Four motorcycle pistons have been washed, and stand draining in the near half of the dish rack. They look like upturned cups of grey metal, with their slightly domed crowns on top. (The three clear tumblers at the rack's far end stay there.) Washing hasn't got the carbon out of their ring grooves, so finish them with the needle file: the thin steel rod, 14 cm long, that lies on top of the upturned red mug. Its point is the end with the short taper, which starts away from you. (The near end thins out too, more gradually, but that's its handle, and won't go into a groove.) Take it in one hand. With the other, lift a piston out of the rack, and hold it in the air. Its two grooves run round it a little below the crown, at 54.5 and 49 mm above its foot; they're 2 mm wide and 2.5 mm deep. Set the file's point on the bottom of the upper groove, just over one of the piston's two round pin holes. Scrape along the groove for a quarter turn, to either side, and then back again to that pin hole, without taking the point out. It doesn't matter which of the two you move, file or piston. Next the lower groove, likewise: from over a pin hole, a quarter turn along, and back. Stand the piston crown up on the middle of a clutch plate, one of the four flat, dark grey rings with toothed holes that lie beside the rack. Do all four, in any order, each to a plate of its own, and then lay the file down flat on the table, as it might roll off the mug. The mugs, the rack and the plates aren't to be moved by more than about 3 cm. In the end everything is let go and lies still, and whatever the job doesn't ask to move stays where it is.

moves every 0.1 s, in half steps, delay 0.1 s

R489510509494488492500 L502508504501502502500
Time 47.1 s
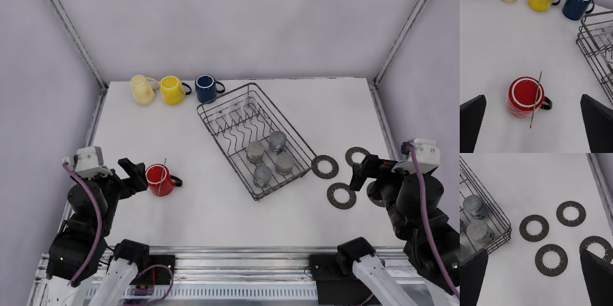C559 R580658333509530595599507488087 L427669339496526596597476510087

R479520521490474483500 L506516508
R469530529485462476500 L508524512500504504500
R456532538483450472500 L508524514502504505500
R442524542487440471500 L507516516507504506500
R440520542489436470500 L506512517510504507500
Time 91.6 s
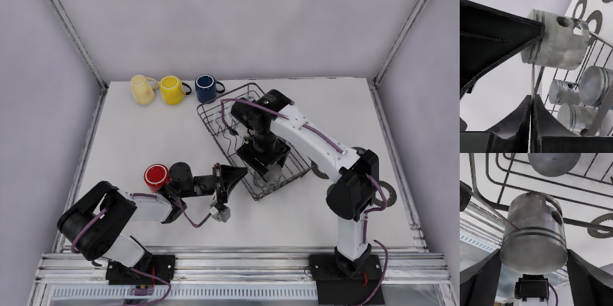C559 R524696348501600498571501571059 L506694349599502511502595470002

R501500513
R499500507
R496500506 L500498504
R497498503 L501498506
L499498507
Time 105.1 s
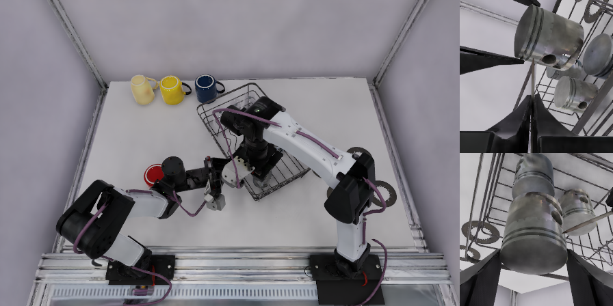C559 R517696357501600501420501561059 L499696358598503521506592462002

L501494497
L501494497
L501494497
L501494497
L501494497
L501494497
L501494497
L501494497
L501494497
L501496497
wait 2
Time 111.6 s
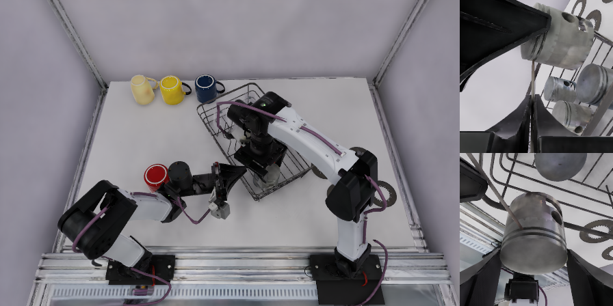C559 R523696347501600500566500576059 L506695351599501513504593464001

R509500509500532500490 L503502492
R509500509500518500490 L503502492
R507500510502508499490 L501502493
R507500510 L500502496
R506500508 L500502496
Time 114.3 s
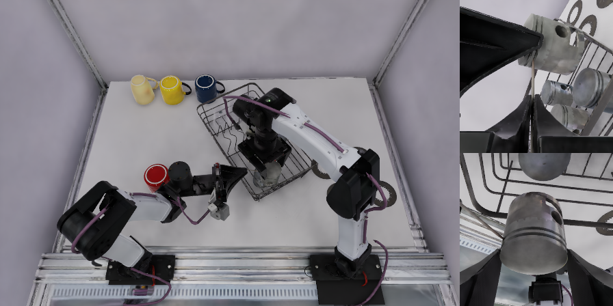C559 R524696349500600500580499560059 L506695349599502511502593463002

R499500494498508501490
R499500494498506501490
R501500493
R501500493
R502500495
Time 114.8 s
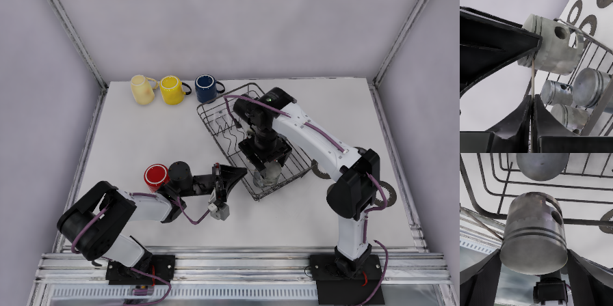C559 R524696349500600501582499557059 L506695349599502511502593463002

R502500495
R502500495
R502500495
R502500495
R502500495
R502500495
R500500496
R501498497
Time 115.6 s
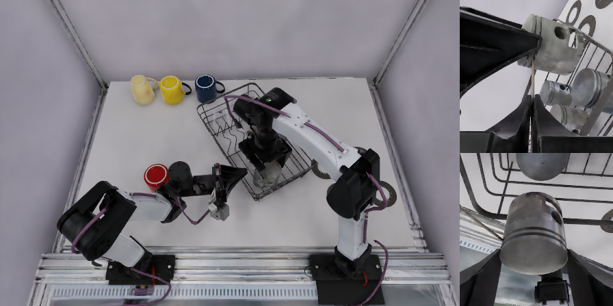C559 R524696349501600500582499557059 L506695349599502510502593462002

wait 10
R501498497500490500490 L499498503
R502498499500482500490 L499498503500498500499
R502498499500470500490
R500498500502460499490 L499498503
R500498500502450499490 L498498505
R501498502504442498490 L498498505
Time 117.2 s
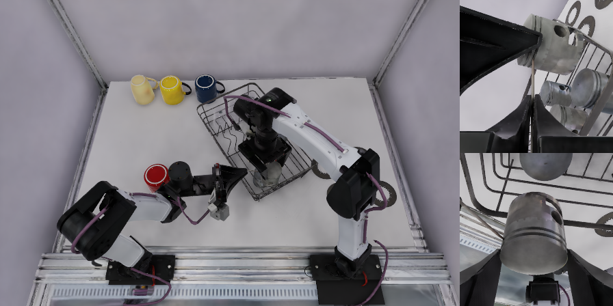C559 R524696349500600499576501565059 L506695349599502510502593462002

R498498501504436498490 L498498505
R497498503503432497490 L497498508
R498500505503432497490 L495500509500496500500
R497500508503432497490 L495500509
R495500509503432497490 L494500511
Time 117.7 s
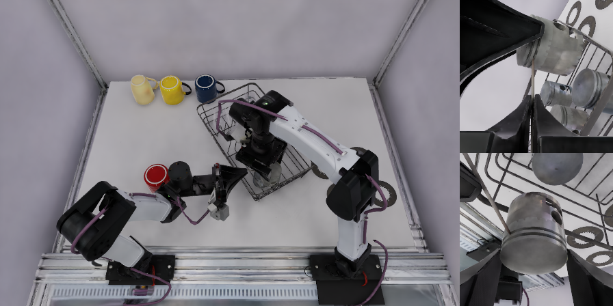C559 R524696349500600499550501586059 L506695349599502510502593462002

R493500510503432497490 L492500512
R494500511503432497490 L491500515500494500499
R492500512504432498490 L491500515500494500499
R491500513504432498490 L491500515500494500500
R491500513504430498490 L490500518500494500499
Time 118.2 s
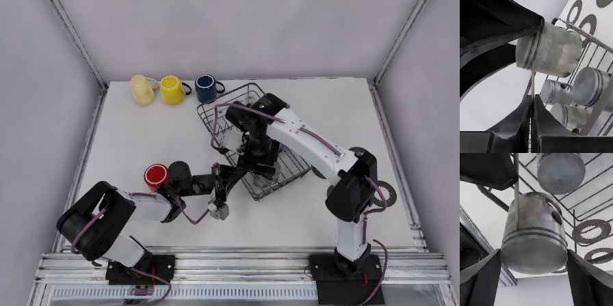C559 R523696351500600500517501599059 L506695349599502511502593462002

R488500512503430497490 L487500519500492500499
R488500512503430497490 L487500519500492500499
R489500514503430497490 L487500519500492500499
R487500515503430497490 L487500519500492500499
R485500516504430498490 L485500520500492500499
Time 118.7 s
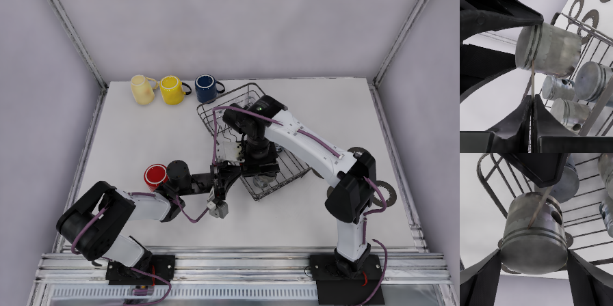C559 R521696353500600500480500598059 L504695351599502513503593462002

R485500516502430499490 L486500522500492500499
R483500516502430499490 L483500521500492500499
R483500516503430497490 L483500521500492500499
R482500515504430498490 L483500521500492500500
R481500515504430498490 L485500520500492500500
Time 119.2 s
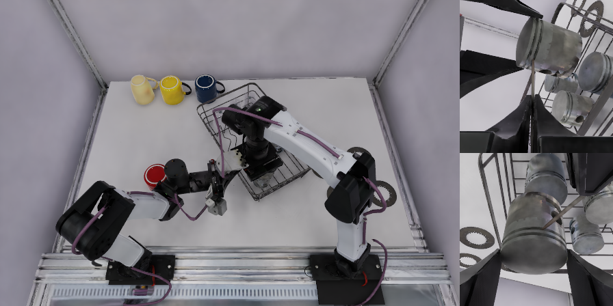C559 R519696355500600499446500584059 L502695354599502516504593462002

R483500516504434498490 L485500520500492500500
R485498516504440498490 L485500520500492500500
R489500509502458499490 L488500517500494500500
R492500506502476499490 L490500516500494500500
R493500503502486499490 L492500512
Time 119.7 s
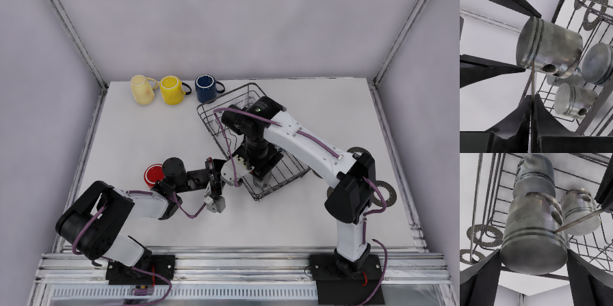C559 R518696357500600500423500564059 L501695356598502519505593463001

R495500502502492499490 L493500510
R495500502502492499490 L493500510
R496500502 L493500510
R496500502 L495500509
L496500506
